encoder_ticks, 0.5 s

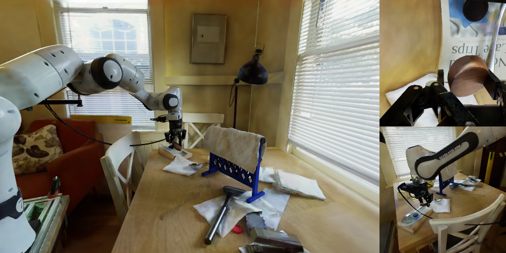R joints 45 59 -12 -60 10 118 110, 618 472 83, 2 -2 -100, 96 27 1, 55. Camera 286 -528 430, 38 90 -21, 92 -39 1
2560,2725,1909,1369,2157,3387,3296,55

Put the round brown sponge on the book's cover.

2548,2781,1919,1440,2170,3375,3304,15
